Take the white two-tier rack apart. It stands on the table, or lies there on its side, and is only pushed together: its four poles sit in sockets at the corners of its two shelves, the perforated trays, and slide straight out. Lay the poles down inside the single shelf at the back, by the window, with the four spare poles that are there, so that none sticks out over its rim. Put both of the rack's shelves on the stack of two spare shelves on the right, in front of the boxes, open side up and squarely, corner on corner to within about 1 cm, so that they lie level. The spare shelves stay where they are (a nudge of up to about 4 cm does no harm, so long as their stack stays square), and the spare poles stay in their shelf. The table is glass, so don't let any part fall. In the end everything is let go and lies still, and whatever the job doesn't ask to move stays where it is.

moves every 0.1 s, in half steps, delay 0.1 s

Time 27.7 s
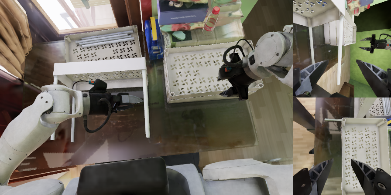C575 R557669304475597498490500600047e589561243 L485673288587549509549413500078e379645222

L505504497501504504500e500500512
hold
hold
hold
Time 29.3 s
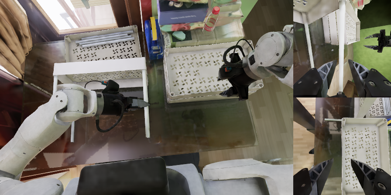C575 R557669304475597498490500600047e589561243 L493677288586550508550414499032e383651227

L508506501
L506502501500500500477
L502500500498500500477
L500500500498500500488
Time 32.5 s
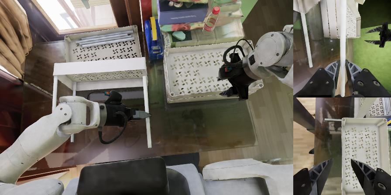C575 R557669304475597498490500600047e589561243 L495676279587549507549413496011e381647225

L495298517565546488490e490464565
L491332503556538493490e490466553
L494424499529516498490e496482524
L498482502508502499490
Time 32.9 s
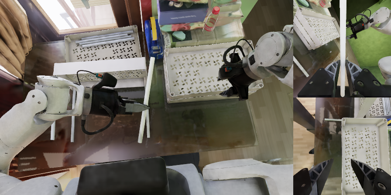C575 R557669304475597498490500600047e589561243 L494646280591542500538418457011e379643232

hold
hold
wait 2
L500500510500498500490e501502504
L498502536498490500490e505506509
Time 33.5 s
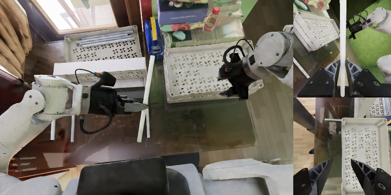C575 R557669304475597498490500600047e589561243 L493646282591542502539418457011e380643233

L495504574496478497490e510510516
L487508609495468495490e515514523
L476514638490460496490e520518529
L467522659486452496490e525520536
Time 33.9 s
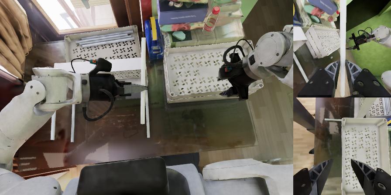C575 R557669304475597498490500600047e589561243 L491647302589541520545416469011e382645237

L457530673483444495490e530522541
L446546680478440497490e535520546
L436558676474440498490e541518551
L427574669470438499490e544516555
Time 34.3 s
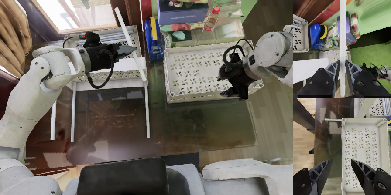C575 R557669304475597498490500600047e589561243 L477658344572545553548413509011e390650247

L421588654467436501490e548512556
L420602633463438502490e550508556
L424608610459440502490e554504559
L430610586459442504490e556498557
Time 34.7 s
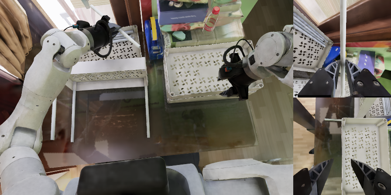C575 R557669304475597498490500600047e589561243 L460679370542563565535422552011e401651259

L438610561459444506490e556494553
L446606536458446508490e557492551
L453596517460452508490e555488547
L463584502463456506490e554486543
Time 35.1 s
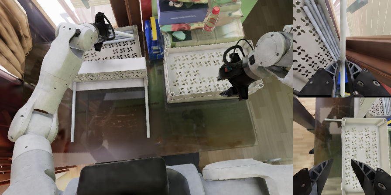C575 R557669304475597498490500600047e589561243 L449698377518580557514441579011e411650267

L469572493467458507490e549484536
L476558484470464508490e546484531
L481544481476470508490e539486524
L486532484481476505490e531488519
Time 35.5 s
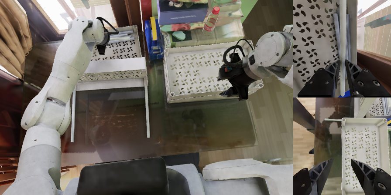C575 R557669304475597498490500600047e589561243 L443711374498592539490461592011e420647274

L492522487485484504490e524490514
L495512491491490503490e513492508
L499504496e504496503
hold
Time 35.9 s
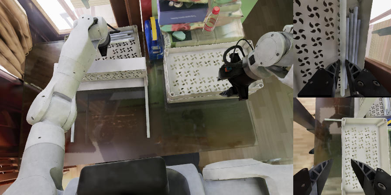C575 R557669304475597498490500600047e589561243 L442714372495594534485466593011e423646276

hold
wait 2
L500506500
L500512500
L502520500
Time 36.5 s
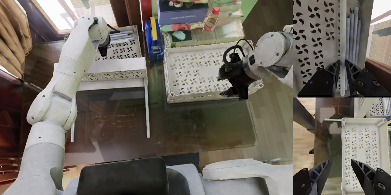C575 R557669304475597498490500600047e589561243 L442714372495594534485466593011e424646276

L502528498
L503522496
L503514496
L502510500
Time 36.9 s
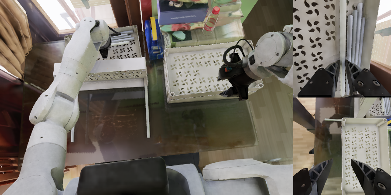C575 R557669304475597498490500600047e589561243 L442718372494594534485466593011e425647276

L502508500500502500514
L502504498500502500513
L502502498500500500510
hold
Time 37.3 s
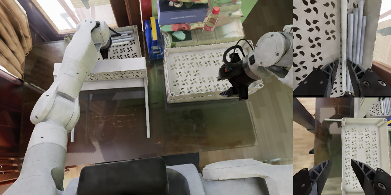C575 R557669304475597498490500600047e589561243 L442719372495594534486466593023e425647276

hold
hold
L500488498
L500476498
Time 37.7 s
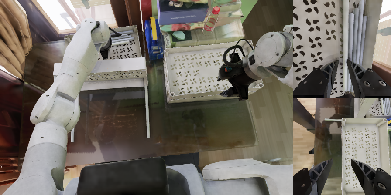C575 R557669304475597498490500600047e589561243 L442718372495594533485466593023e424647276

L500470500
L500468500
L500478500
L500480500502500500525
